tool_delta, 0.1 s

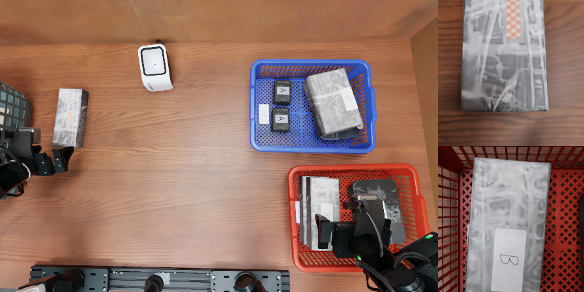R 266 553 -103, -2 93 37, 100 1 2, 97. L -512 623 74, 3 84 55, 100 -1 -4, 97. Camera 699, -4 99 13, 100 4 0

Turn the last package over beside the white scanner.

R500500500500500500501 L541496520500500500501
